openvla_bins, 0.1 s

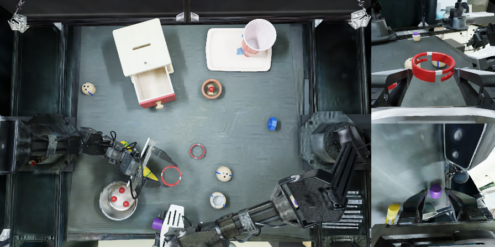R -84 334 807, -36 19 91, -21 94 -28, 46. L -45 154 737, 90 42 9, -42 91 -7, 56. Camera 849, -1 -8 -100

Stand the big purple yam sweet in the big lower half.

128 128 128 128 128 128 187 128 128 128 128 128 128 67
